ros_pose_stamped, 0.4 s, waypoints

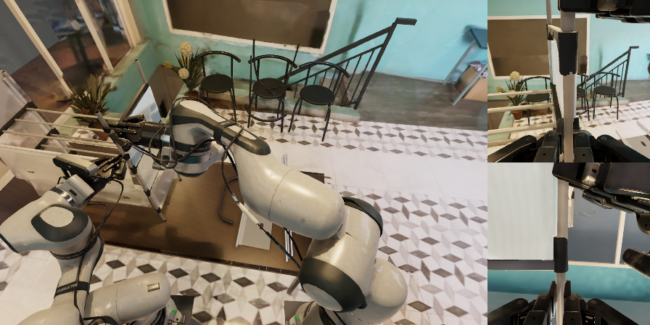R 391 373 655, 13 99 5, -99 13 -4, 12. L 392 382 524, 92 -32 -22, -33 -95 0, 14. Camera -97 -42 1116, 63 3 -78, 4 -100 0
right_pose: {position: {x: 0.3914, y: 0.3731, z: 0.6552}, orientation: {x: -0.464, y: 0.508, z: 0.468, w: 0.554}}
right_gripper: {position: 0.0124}
left_pose: {position: {x: 0.3918, y: 0.3824, z: 0.5245}, orientation: {x: 0.772, y: -0.129, z: 0.614, w: 0.103}}
left_gripper: {position: 0.0138}

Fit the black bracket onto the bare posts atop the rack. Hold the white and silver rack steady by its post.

right_pose: {position: {x: 0.3912, y: 0.3741, z: 0.6527}, orientation: {x: -0.463, y: 0.511, z: 0.470, w: 0.552}}
right_gripper: {position: 0.0448}
left_pose: {position: {x: 0.3917, y: 0.3822, z: 0.5235}, orientation: {x: 0.772, y: -0.126, z: 0.615, w: 0.100}}
left_gripper: {position: 0.0454}
